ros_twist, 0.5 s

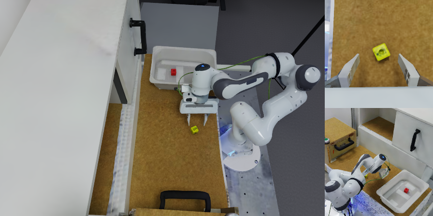R 253 -35 71, -3 48 -87, 100 2 -3, 79. Camera 452 422 1139, 0 -45 -89, -100 -3 2

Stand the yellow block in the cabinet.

twist: {linear: {x: 0.000, y: -0.001, z: -0.001}, angular: {x: -0.01, y: 0.00, z: 0.00}}
gripper: {position: 0.080}
